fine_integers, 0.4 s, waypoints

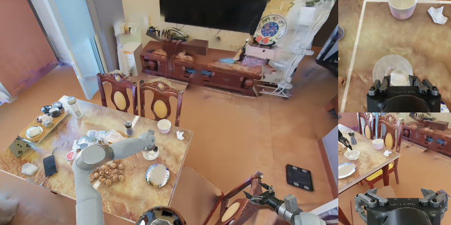R 299 -465 301, 75 31 -58, 38 -92 0, 102. L 652 70 115, 36 -6 -93, -26 -96 -4, 44. Camera -50 -9 1263, 68 -4 -73, -4 -100 1
29892,-46484,30108,-25916,-5104,-13389,10180,65158,7001,11463,30465,-4186,5783,4370

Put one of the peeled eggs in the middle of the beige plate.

29891,-46484,30108,-25916,-5104,-13389,10180,55214,3219,8920,30445,-4300,5728,3905
